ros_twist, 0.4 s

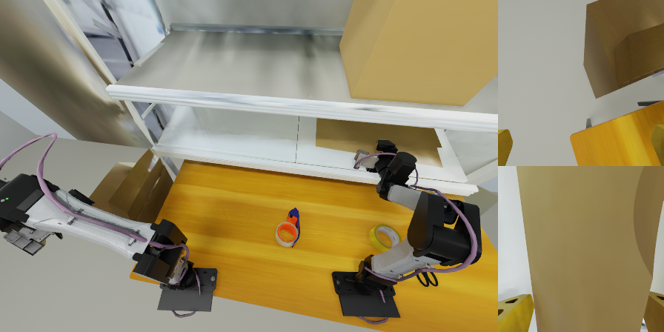R 461 -436 211, 98 -13 -15, 15 1 99, 75. L 76 580 334, 21 52 -83, 91 -42 -3, 94. Camera -108 73 800, 63 3 -78, 3 -100 -2

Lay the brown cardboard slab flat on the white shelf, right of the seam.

right_twist: {linear: {x: 0.017, y: -0.002, z: 0.009}, angular: {x: 0.04, y: 0.36, z: 0.01}}
right_gripper: {position: 0.090}
left_twist: {linear: {x: 0.000, y: 0.000, z: 0.000}, angular: {x: 0.00, y: 0.00, z: 0.00}}
left_gripper: {position: 0.094}
